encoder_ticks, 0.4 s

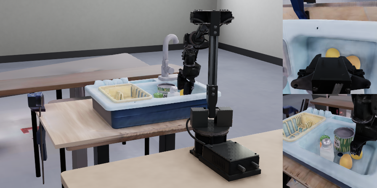R joints -21 3 23 6 50 66, 319 -103 74, 24 1 -97, -97 1 -24, 34. Camera -860 599 450, 87 -40 -28, -42 -91 0
1814,2087,2315,2111,2615,2802,34

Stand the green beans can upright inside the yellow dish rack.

1821,2075,2298,2100,2641,2813,34
